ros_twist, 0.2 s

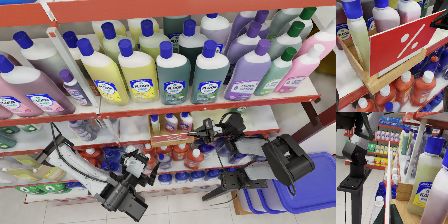R 166 -57 194, -10 99 2, 98 10 16, 3. L 60 122 226, 79 -49 -36, -53 -85 0, 97. Camera -136 41 959, 48 -1 -88, -3 -100 -1

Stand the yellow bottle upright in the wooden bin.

right_twist: {linear: {x: -0.017, y: -0.009, z: -0.038}, angular: {x: 0.01, y: -0.35, z: 0.00}}
right_gripper: {position: 0.000}
left_twist: {linear: {x: 0.000, y: 0.000, z: 0.000}, angular: {x: 0.00, y: 0.00, z: 0.00}}
left_gripper: {position: 0.098}
